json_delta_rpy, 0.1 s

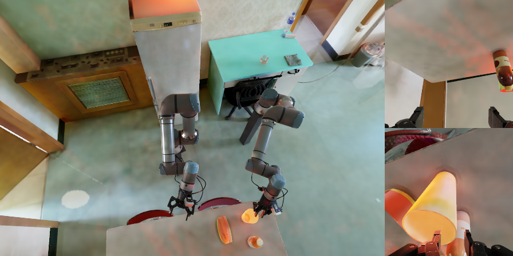R -748 156 179, -40 42 -81, -59 -80 -13, 36. L -556 621 332, -65 58 -50, -67 -74 0, 88. Camera -668 588 1579, 42 -20 -88, -43 -90 0

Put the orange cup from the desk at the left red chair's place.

{"right": {"position": {"x": 8.2, "y": -5.9, "z": 14.4}}}
